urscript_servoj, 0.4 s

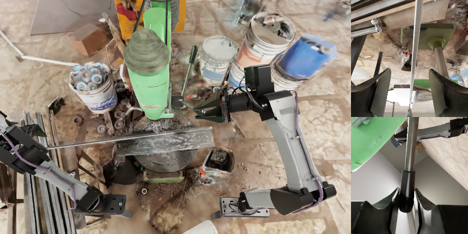R joints 17 82 101 -66 -63 82, 215 -69 438, 3 94 -33, -59 -25 -77, 22. L joints 56 124 108 -78 3 -43, 242 604 101, 1 -8 -100, 99 15 0, 60. Camera -98 7 933, 51 -1 -86, 2 -100 2
servoj([0.2901, 1.4377, 1.7677, -1.1490, -1.1052, 1.4318]) # right
rq_move(190) # right
servoj([0.9746, 2.1682, 1.8931, -1.3555, 0.0581, -0.7518]) # left
rq_move(79) # left

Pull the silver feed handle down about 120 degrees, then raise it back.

servoj([0.2937, 1.4409, 1.7723, -1.1621, -1.0803, 1.4633]) # right
rq_move(212) # right
rq_move(77) # left
